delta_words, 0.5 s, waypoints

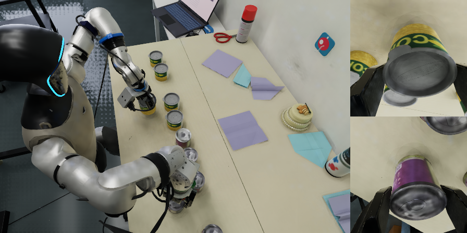R 3 647 138, -9 99 -14, 90 2 -43, 57. L -109 647 500, 15 98 10, -58 1 81, 65. Camera 724, 0 83 55, 100 0 0

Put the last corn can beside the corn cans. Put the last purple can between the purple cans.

R right 37 up 1 near 7 tipnear 1 ccw 25 close 41 L right 13 up 1 away 59 tipaway 1 cw 24 tipleft 1 close 41
